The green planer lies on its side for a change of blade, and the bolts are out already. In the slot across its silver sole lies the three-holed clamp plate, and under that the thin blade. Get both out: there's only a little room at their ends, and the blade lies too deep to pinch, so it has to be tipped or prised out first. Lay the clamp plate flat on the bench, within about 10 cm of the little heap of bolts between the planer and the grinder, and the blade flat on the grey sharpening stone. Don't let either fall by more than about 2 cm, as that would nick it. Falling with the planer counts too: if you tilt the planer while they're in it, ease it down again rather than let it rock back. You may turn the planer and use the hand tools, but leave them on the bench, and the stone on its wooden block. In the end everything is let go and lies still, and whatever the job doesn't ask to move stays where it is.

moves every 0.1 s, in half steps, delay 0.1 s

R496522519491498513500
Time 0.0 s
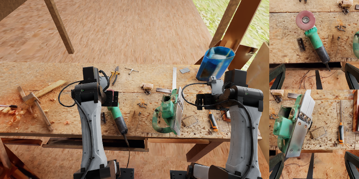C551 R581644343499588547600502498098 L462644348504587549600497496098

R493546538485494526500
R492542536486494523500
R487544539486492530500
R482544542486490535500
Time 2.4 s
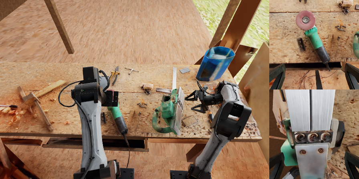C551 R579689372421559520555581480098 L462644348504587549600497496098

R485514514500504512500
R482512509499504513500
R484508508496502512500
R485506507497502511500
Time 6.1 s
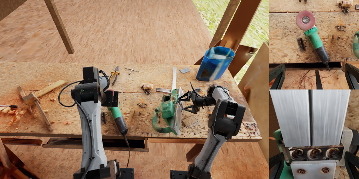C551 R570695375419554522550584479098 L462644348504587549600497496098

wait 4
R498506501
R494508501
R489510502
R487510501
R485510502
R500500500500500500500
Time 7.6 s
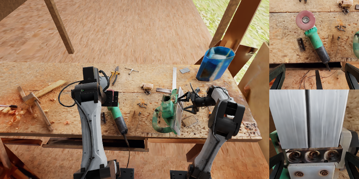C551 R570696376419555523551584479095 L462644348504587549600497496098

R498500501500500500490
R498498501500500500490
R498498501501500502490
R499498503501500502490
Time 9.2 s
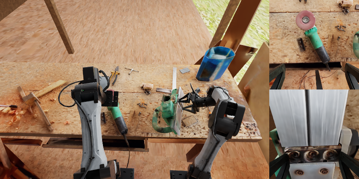C551 R570695375418554522550584479080 L462644348504587549600497496098

R547446499518498487500
R537444503530496476500
R519438507541494467500
R509426506547494461500
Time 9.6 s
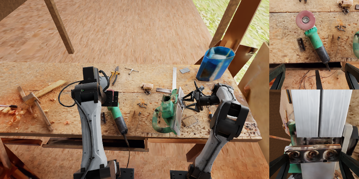C551 R574684376422555529555583492080 L462644348504587549600497496098

R498434501542494462500
R488452496533492463500
R481466496528490461500
R479468497528490459500
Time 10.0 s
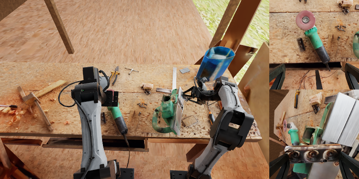C551 R570673377429558539567572515080 L462644348504587549600497496098

R472470496527486457500
R467474497526484455500
R460484499521482454500
R455492500519480451500
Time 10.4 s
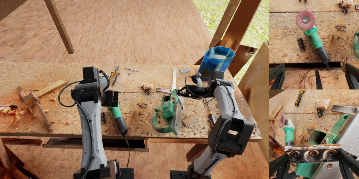C551 R559667376434564539575556534080 L462644348504587549600497496098

R453498501516478450500
R457494506518478449500
R459490509521478447500
R457484510521476447500
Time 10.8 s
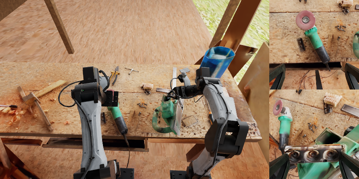C551 R548668375440573533577541549080 L462644348504587549600497496098

R458488508521476447500
R460492511522476448500
R462504512519476448500
R464510513517476447500
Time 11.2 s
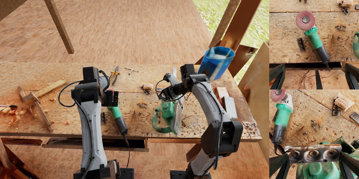C551 R533667373450582528571519568080 L462644348504587549600497496098

R463520516517476447500
R464530518514476447500
R469540515511476446500
R473548517509476447500
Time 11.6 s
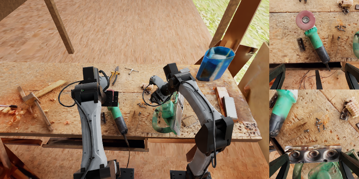C551 R522671371461589523560505580080 L462644348504587549600497496098

R485564517503478448500
R492574517500480451500
R506562520501486460500
R513564520498490463500
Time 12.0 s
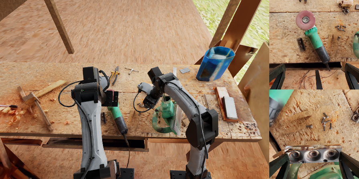C551 R516684369477597513546499589080 L462644348504587549600497496098

R517566520495492465500
R515576517492492465500
R514586515490492466500
R515580517493494469500
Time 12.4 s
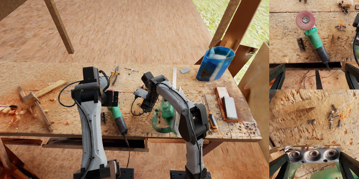C551 R514697368488599502541503591080 L462644348504587549600497496098

R517568520497494473500
R518548522502496477500
R520538521504498481500
R520536521506500482500
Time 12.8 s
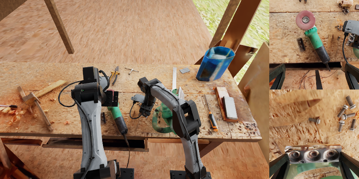C551 R514704367493600498538505592080 L462644348504587549600497496098

R520538521505500485500
R521542515502500485500
R524542511501500483500
R526542507501500483500
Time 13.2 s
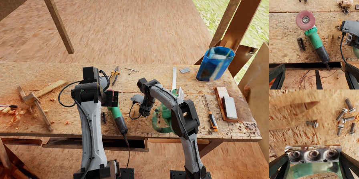C551 R514706369493600499538504592080 L462644348504587549600497496098

R526542507501500483500
R526540507501500483500
R526540507501502483500
R526534507501502483500
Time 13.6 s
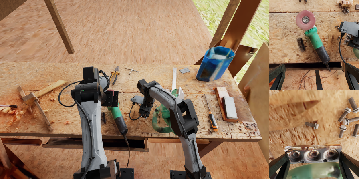C551 R514710369493600498538504593080 L462644348504587549600497496098

R528528506501502483500
R526524507501502483500
R526524507502502485500
R526524507502502485500
R526522507502502485500
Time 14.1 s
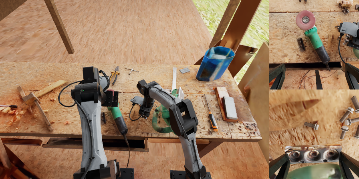C551 R514711369495600497538504593080 L462644348504587549600497496098

R523520507502502485500
R518512506503502489500
R512506504503502493500
R505500504
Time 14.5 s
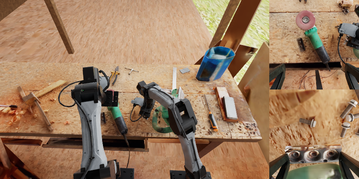C551 R516713369500600498538502593080 L462644348504587549600497496098

hold
hold
hold
hold
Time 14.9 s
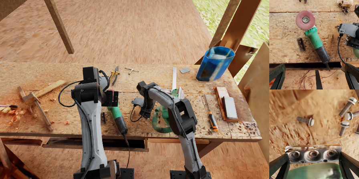C551 R517713369501600499538501592080 L462644348504587549600497496098

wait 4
R500504500
R501510502
R502510499
R505514497
R505518497
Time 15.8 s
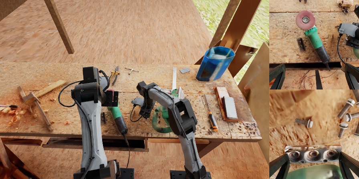C551 R516714370500600500538500592080 L462644348504587549600497496098

R505514497
R506518494
R506522494
R506520494
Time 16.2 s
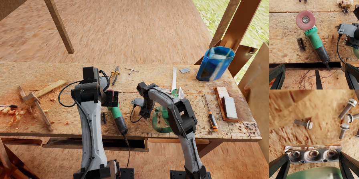C551 R516716370500600500538500592080 L462644348504587549600497496098

R507520496
R507522496
R506520494
R507522493
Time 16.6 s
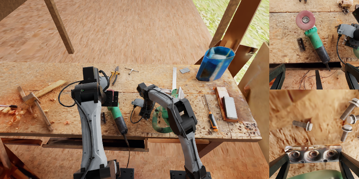C551 R517717370500600500538500592080 L462644348504587549600497496098

R507524496
R507522496
R506524494
R507530493
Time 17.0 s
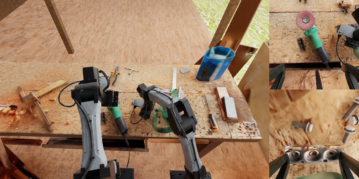C551 R516718370500600501538500592080 L462644348504587549600497496098

R500500500500500500500
R500500500
hold
hold
R501500502500500500514
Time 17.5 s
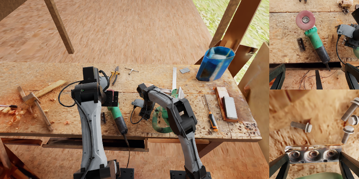C551 R516718370500600501538499592082 L462644348504587549600497496098

R501500502500500500512
R500500500500500500506
hold
hold
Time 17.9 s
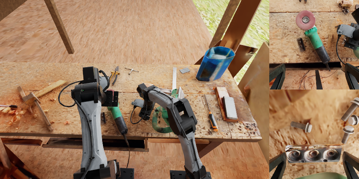C551 R517718370500600500538500592091 L462644348504587549600497496098

hold
R500488500
R500478500
R500448504
R497418511507502503500
R493422519510502505500
R497410521515504509500
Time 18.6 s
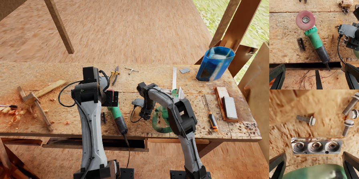C551 R517712369501600498539501592091 L462644348504587549600497496098

R501394521520506513500
R504374521522508517500
R501392521521506515500
R500396519522508519500
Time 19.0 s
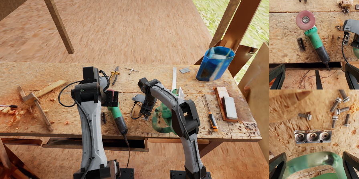C551 R518700371497600505541496591091 L462644348504587549600497496098

R501398513524510523500
R505390511524512527500
R515382509525516532500
R520388506524520535500
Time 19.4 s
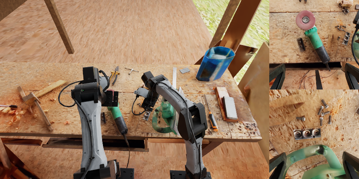C551 R519687373489598516546491588091 L462644348504587549600497496098

R519418500516516530500
R531434497510520531500
R541442498505526535500
R557446500503532538490
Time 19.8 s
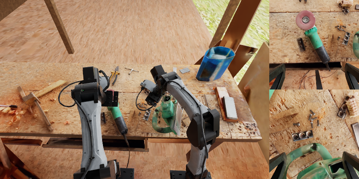C551 R527676376476593526560493580089 L462644348504587549600497496098

R561446500502534541490
R561454495498534542490 L516504514499502498494
R560464493496534543494 L534506528501504497494
R548472494496528538492 L552510545500504496482
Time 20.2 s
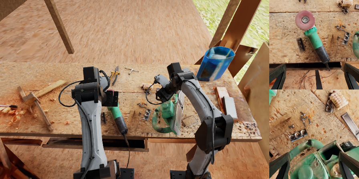C551 R538672377468589532574503567076 L465645349506587548600497494093

R540476492496524535494 L558512556501502494485
R531476493497520533500 L560510559501502494493
R518476491498514527500 L542502544
R520478490499514524500 L547500541504498495487
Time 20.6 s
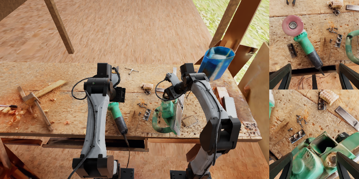C551 R546671378460586533581516556071 L475649357511588545599493488078

R524478490500516526500 L556494545508498495487
R534480490498518527500 L570496548507500493493
R524478490499514522500 L551496536504498495500
R521482489499514524492 L553496535504498495487
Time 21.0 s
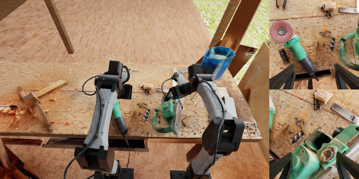C551 R553671378456583535585525547071 L485651363515588545598491485065

R523484488499514524492 L561494537508498495487
R534484490498518527500 L576496542508500495494
R522482491499514522500 L555498532504498495500
R520484490498514523500 L556498526504498495488
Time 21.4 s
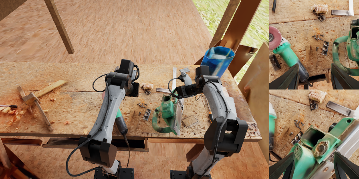C551 R559672378452580537586535537063 L496653367518588545598489482053

R521488489499514524500 L565498525506498494488
R531492490495518527500 L582498526507500493494
R522490491498512523500 L561498523506498494500
R518492491495512522492 L559500519506498494489
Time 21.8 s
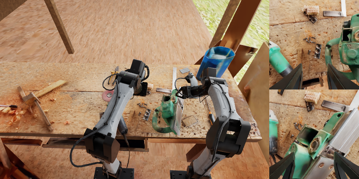C551 R565672377448576539585544528061 L508656369522587544597486480039

R519500488492512524492 L567498520506498494489
R525508487486514527500 L584502518505500492494
R519512488489512524500 L564500516506498494500
R514516492486510523500 L562502513506498494489
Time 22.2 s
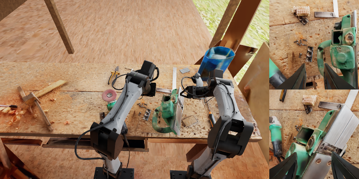C551 R570672376445573540583553518056 L520659370525586544596484477028

R513518490483510525500 L567500510506498494489
R520520490481512526500 L583506505505500492494
R517510497488508522500 L565504506503498493500
R512504500488508519500 L563502503503498493490
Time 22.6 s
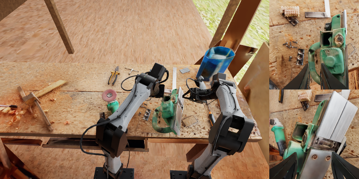C551 R573677374440572535579562507056 L530662369528586542595482475020

R510502501488506519500 L569500501505498492490
R515504502487508520500 L585502496505500492495
R514500503492506517500 L566502496503498493500
R510502505490506518500 L564504497505498492489
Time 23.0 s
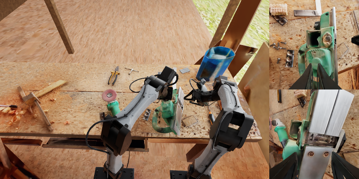C551 R576681373436571530574568497056 L541665367531586541594479472011

R508502505487504517500 L570502499505498492489
R510506505487504517500 L577506494505498492500
R510504505491504515500 L566508496503498493500
R508510505487506517500 L538498504504496495500
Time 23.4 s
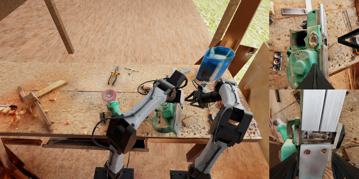C551 R577685372432569523568572487056 L552668364534585540593477470000

R506514506486506518500 L519486512505494497500
R504516507486506518500 L511480514507494496500
R496512509492504514500 L510484513507496496500
R490502514501504509500 L508488509505498497500
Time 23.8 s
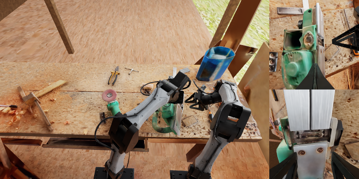C551 R577690371427566517562575477056 L553667365534585541593476472000

R485496514504504507500 L510488508
R482498513503504508500 L509490506
R478500507500502507500 L506494506
R472504504500500507500 L505498504
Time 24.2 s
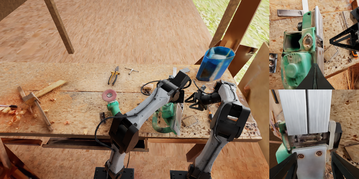C551 R577690373427566519562575476056 L554666366535583543593476472000

R471506502500500507500
R477502500500500507500
R483496499500500507500
R486492500503500508500
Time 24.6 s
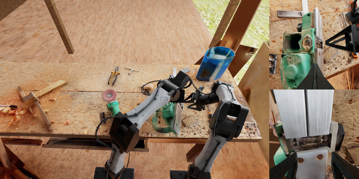C551 R576692373427566518562575475056 L554666366535583543593476472000

R486492500503500508500
R486494500501500506500
R487494499501500506500
R488494500
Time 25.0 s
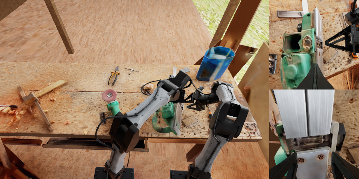C551 R575692373426565518560576475056 L554666366535583543593476472000

R491492501
R496494500
R497494499
R500494500
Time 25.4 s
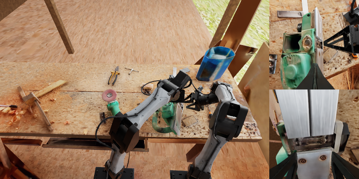C551 R574692373425563518559577475056 L554666366535583543593476472000

R500494500
R500494500
R500494500
R502494499
R502498499
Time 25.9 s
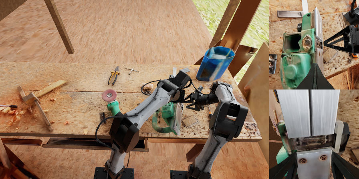C551 R574691373425564519559577475056 L554666366535583543593476472000

R500500500
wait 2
R494506501
R486510504
R482514504
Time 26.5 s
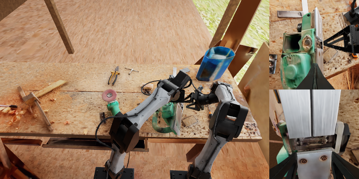C551 R573692374425564519560577477056 L554666366535583543593476472000

R482512502
R487510501
R487508501
R488508503
